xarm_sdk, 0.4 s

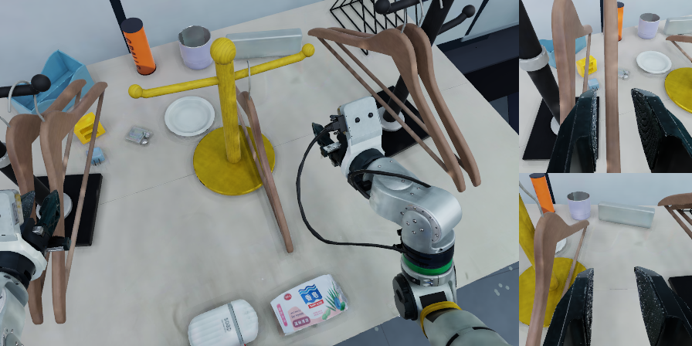R 412 -144 197, 95 10 -29, 10 -99 -1, 29. L 389 272 239, 93 -20 -31, -22 -97 -3, 24. Camera 82 75 697, 48 -16 -86, -31 -95 0
right.set_servo_cartesian([412.2, -144.0, 196.6, -178.4, -73.1, 4.4])
right.set_gripper_position(306)
left.set_servo_cartesian([389.2, 272.2, 239.1, -174.5, -71.7, -18.2])
left.set_gripper_position(247)

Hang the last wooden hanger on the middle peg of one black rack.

right.set_servo_cartesian([424.8, -92.7, 175.1, -183.0, -73.3, 6.0])
right.set_gripper_position(308)
left.set_servo_cartesian([380.0, 275.4, 238.1, -174.6, -71.8, -18.0])
left.set_gripper_position(250)
